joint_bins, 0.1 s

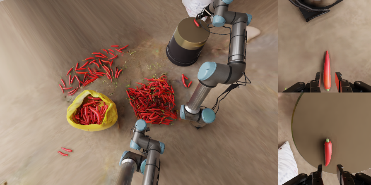R joints 41 -64 57 -105 -76 -32, 649 -749 404, 42 -11 -90, 25 97 0, 32. L joints 35 -114 148 -119 -92 -23, 231 185 69, -9 5 -100, 51 86 0, 34. Camera 200 232 1328, 24 -19 -95, -61 -79 0

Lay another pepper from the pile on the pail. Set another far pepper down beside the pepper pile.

128 128 128 128 128 128 95 137 130 125 129 128 131 98
